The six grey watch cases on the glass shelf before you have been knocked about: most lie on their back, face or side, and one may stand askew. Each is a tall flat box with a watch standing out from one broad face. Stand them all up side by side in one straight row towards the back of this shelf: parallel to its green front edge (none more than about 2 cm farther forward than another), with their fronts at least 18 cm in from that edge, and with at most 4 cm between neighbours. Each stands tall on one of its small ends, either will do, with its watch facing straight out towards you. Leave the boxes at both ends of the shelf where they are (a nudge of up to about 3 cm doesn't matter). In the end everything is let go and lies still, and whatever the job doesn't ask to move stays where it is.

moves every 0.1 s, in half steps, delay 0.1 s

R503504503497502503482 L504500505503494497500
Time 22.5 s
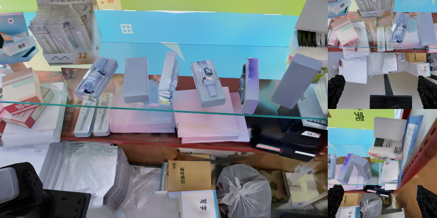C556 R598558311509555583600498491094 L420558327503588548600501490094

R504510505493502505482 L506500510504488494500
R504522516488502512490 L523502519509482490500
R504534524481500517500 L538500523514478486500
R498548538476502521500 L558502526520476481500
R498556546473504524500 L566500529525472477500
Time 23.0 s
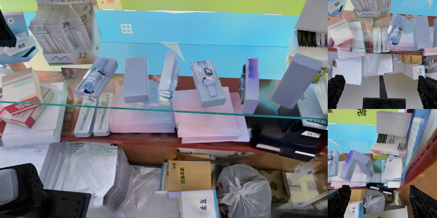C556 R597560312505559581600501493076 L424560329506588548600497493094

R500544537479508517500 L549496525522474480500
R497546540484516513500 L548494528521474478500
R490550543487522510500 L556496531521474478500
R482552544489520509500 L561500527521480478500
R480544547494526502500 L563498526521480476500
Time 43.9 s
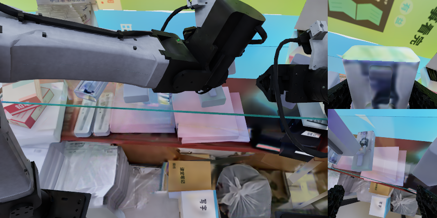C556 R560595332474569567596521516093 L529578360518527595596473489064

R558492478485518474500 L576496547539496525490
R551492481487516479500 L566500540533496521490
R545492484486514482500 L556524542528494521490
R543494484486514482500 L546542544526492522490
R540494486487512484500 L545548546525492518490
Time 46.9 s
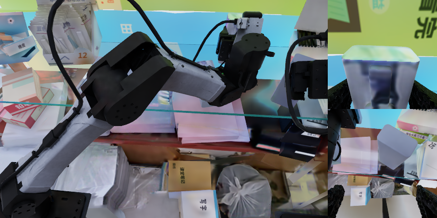C556 R575593329500579561600500500093 L549602387508503600600503491064

L503488501
L500486500
L497492499
L497496499
L497496499
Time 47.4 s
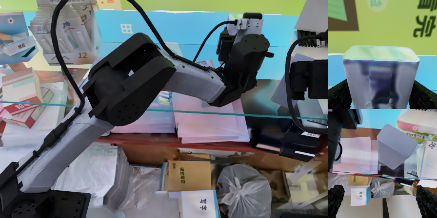C556 R575593329500579561600500499093 L550602387509502600600502491064

L497496499
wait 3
L500504506499500503490
L502512516495500504490
L504514531494500502490
L508518544494498500490
L508532546494498500490
L507554538493500503490
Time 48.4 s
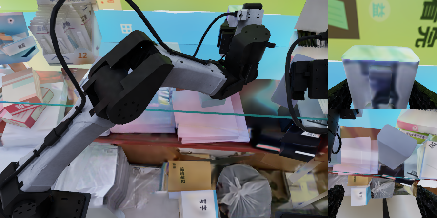C556 R575593329500579561600500499093 L550597392508500600600499492064

L507568521490502508490
L508566510490504508490
L510552502492504508490
L511538500493504505490
L509530501494502502490
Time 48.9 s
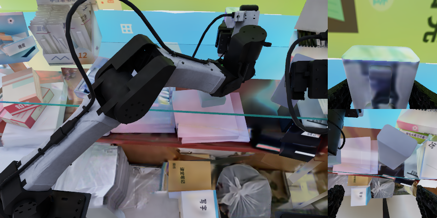C556 R575593329500579561600500499093 L549602396507502600600500493064

L509530501494502502490
L509530501494502502531
L507534501493502505531
L506534500493502505523
L504534498494502507500
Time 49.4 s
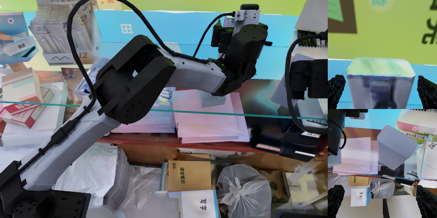C556 R574593329500579561600500499093 L550602396507502600600499493093

L502524499495502504500
L502512499
L498496490502500499500
L494488481503496497500
L491482458
